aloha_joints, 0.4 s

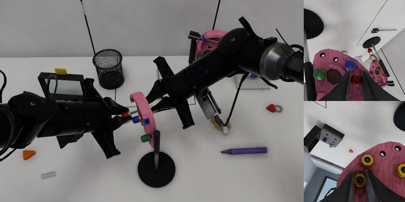R joints 23 116 -83 56 59 52, 349 9 163, -5 74 -67, -87 -36 -34, 16. L joints -27 87 -46 -66 15 -74, 323 66 166, 49 -56 -67, 87 36 34, 15. Camera 2 0 623, 62 0 -78, -1 -100 -1
[-0.479, 1.519, -0.797, -1.151, 0.270, -1.285, 0.15, 0.409, 2.023, -1.445, 0.976, 1.022, 0.915, 0.16]

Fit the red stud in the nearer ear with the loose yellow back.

[-0.508, 1.552, -0.838, -1.104, 0.252, -1.350, 0.00, 0.409, 2.023, -1.445, 0.975, 1.022, 0.914, 0.00]
